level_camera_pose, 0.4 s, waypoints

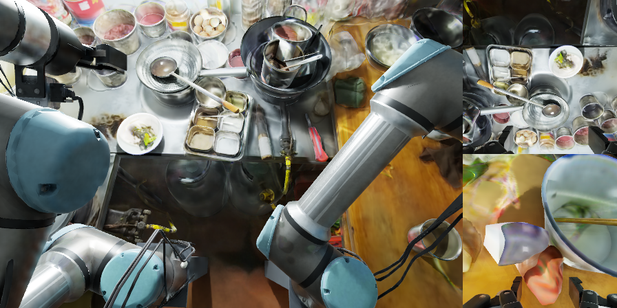R 706 893 539, 46 88 -7, 15 -16 -98, 59. L -253 388 334, 1 89 46, -100 -1 5, 87. Camera 988, -1 93 38, 100 1 0
R676723385546588493515484402059 L437597333501589546400499505087

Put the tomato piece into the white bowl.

R678726385546589493516484403058
